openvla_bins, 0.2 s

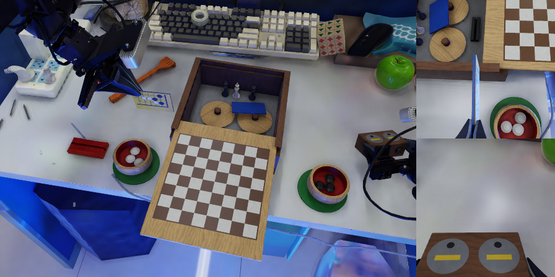R 332 12 652, -22 -37 90, 97 -10 20, 76. L -123 -83 595, 63 48 61, -16 85 -50, 2. Camera 605, 0 -58 -82

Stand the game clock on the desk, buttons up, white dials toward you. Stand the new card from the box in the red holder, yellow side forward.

129 132 126 111 132 132 101 111 133 134 126 127 130 0
